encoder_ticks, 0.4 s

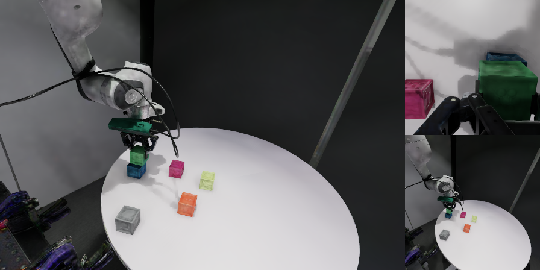R joints 3 29 4 -124 -5 153 -16, 555 66 102, 0 -1 -100, -45 89 -1, 50. Camera 120 -480 573, 75 47 -46, 59 -80 13
2082,2379,2088,635,1992,3793,1864,50

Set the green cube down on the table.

1959,2410,2088,664,2002,3792,1721,11
